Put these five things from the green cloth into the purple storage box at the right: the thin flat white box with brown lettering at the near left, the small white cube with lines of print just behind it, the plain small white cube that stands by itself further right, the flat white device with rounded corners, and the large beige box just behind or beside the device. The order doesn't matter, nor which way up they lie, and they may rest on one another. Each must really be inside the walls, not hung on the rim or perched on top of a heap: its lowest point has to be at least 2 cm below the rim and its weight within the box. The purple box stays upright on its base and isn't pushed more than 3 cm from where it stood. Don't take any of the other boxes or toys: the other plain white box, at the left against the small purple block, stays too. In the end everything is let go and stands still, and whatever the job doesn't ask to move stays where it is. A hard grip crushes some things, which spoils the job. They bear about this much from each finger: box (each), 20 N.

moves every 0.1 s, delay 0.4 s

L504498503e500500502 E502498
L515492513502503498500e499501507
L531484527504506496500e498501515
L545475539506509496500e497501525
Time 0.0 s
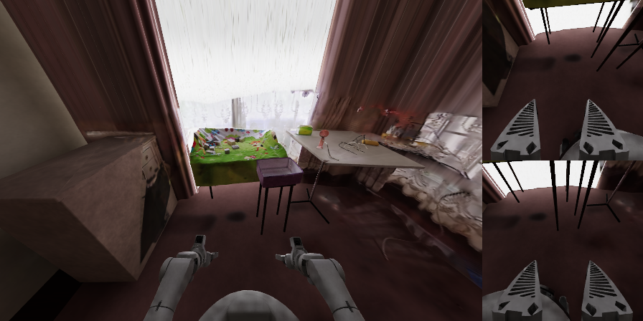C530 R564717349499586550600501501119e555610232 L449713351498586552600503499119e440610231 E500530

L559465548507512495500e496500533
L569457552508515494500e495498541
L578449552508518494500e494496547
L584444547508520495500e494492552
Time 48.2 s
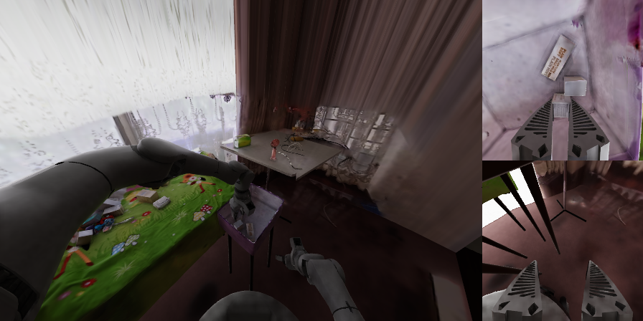C529 R563712348499586550600501499119e552605231 L494666379491599513417500444039e453528322 E500530

L499500499500500500505
hold
hold
hold
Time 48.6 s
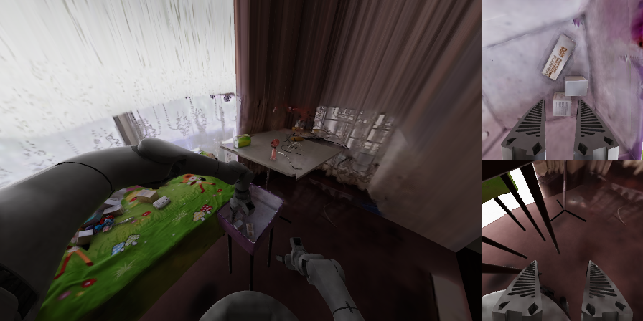C529 R563712348499586550600501499119e552605231 L494666379491599514417500444082e453528322 E500530

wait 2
L499493500499498499500e494496500
L496473498498495496500e477485500
L492450495496492493500e458473498
L489434497497490491500e448467494
L489434498498492492500e451469490
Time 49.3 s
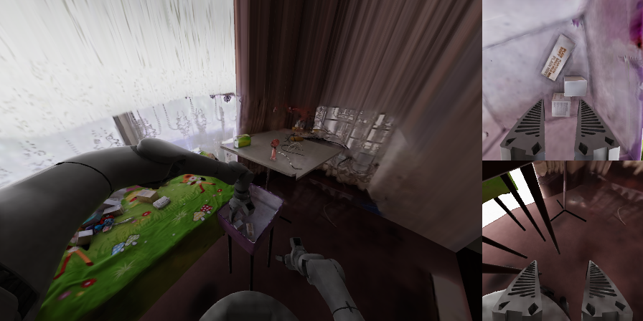C529 R563712348499586550600501499119e552605231 L494666379491599513417500444085e451527322 E500530

L491452499499495495500e466478491
L495479499500497497500e484490495
L498495499
hold
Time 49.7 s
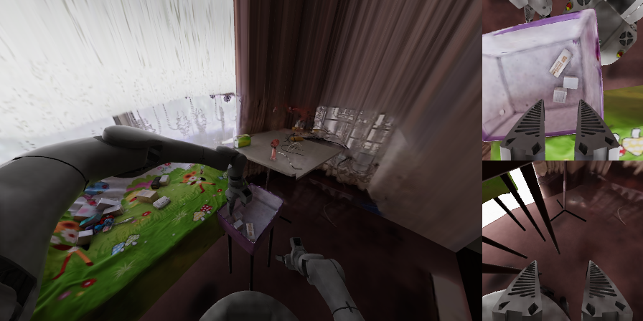C529 R563712348499586550600501499119e552605231 L492645377500600509423506436085e438518321 E500530

hold
hold
L477499510501498502500e494497498
L416497535505494507500e476490490
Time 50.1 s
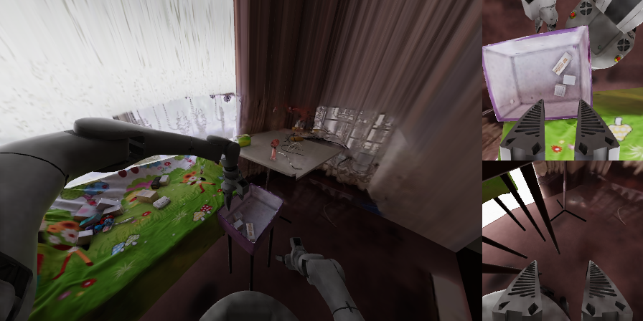C529 R563712348499586550600501499119e552605231 L491637377504600509426508433085e429513319 E500530

L343490555510489513500e455483479
L388488537507491508500e467487484
L371483521506489508500e461487477
L326486503505487512500e450488465
L379487499503490507500e465492474
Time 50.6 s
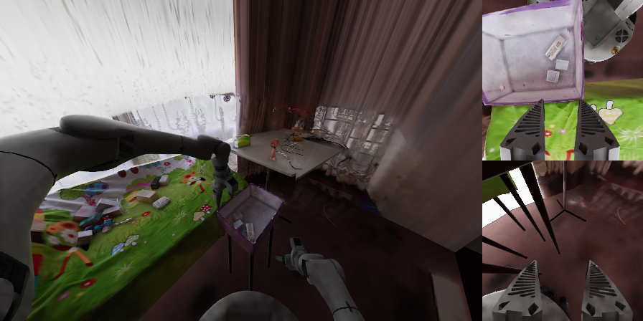C529 R563712348499586550600501499119e552605231 L467637385495599513429506430085e424511316 E500530

L410490487502492504500e473495476
L423496481500494504500e477497479
L454495489500496502500e487498487
L489497499
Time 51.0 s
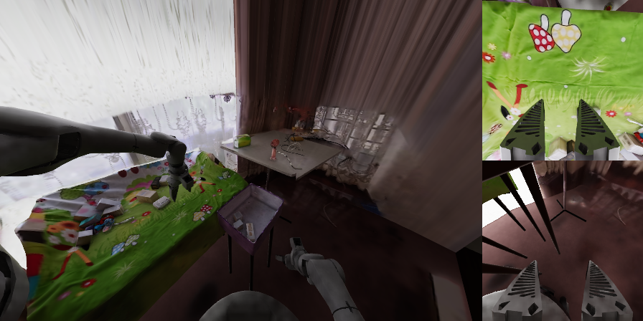C529 R563712348499586550600501500119e552605231 L409633391479596518440502420085e407507307 E500530

L498498501
hold
hold
hold
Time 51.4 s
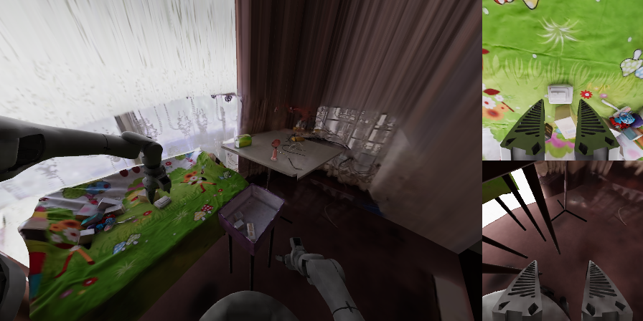C529 R563712348499586550600501499119e552605231 L386632387474595517445500416085e400506300 E500530

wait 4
L498511502e503506504
L495530505e508516512
L497537503e510519514
L500523499e506512508
L502508498
L502502500
